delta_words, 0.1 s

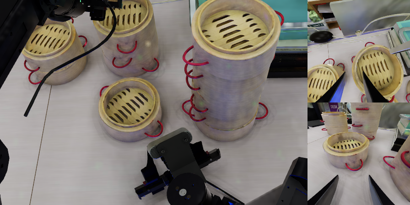R -47 697 308, -40 29 87, 91 -1 42, 55. L -179 552 561, 14 77 62, 98 -1 -21, 36. Camera 725, -8 86 51, 100 9 0

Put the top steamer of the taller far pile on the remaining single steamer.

R left 7 down 4 away 15 tipaway 0 open 1 L down 23 away 14 tipaway 0 open 1
